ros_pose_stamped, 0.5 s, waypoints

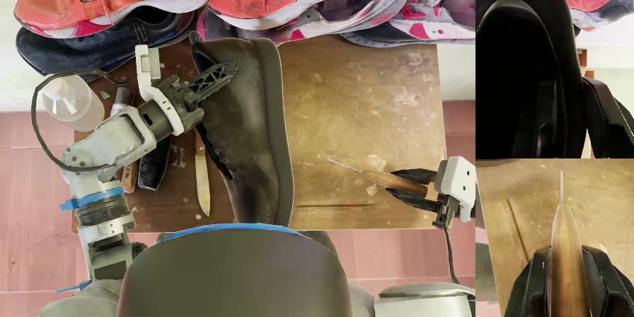R 152 -229 51, 34 82 -46, 91 -41 -6, 20. L 300 0 151, 53 -84 -14, 3 -14 99, 17. Camera 80 5 759, 17 -1 -98, -7 -100 0
right_pose: {position: {x: 0.1523, y: -0.2293, z: 0.0515}, orientation: {x: -0.726, y: -0.450, z: -0.422, w: 0.303}}
right_gripper: {position: 0.0200}
left_pose: {position: {x: 0.3003, y: -0.0001, z: 0.1513}, orientation: {x: 0.729, y: 0.192, z: 0.197, w: 0.627}}
left_gripper: {position: 0.0168}

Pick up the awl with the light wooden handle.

right_pose: {position: {x: 0.1893, y: -0.2682, z: 0.0360}, orientation: {x: -0.819, y: -0.198, z: -0.521, w: 0.135}}
right_gripper: {position: 0.0000}
left_pose: {position: {x: 0.2997, y: -0.0552, z: 0.1638}, orientation: {x: 0.884, y: 0.025, z: 0.220, w: 0.413}}
left_gripper: {position: 0.0000}
